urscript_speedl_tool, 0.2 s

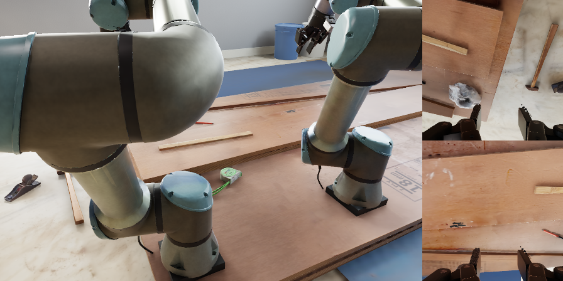R 366 227 1179, -18 89 42, -93 -2 -36, 46. L -283 220 871, -22 88 42, -80 9 -59, 47. Camera 737, 0 47 88, 100 0 0

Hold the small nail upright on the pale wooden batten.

speedl(in_tool([-0.097, 0.142, 0.221, 0.14, 0.16, 0.11]), a=5) # right
rq_move(218) # right
speedl(in_tool([-0.137, -0.015, 0.161, -0.07, 0.04, -1.28]), a=5) # left
rq_move(114) # left
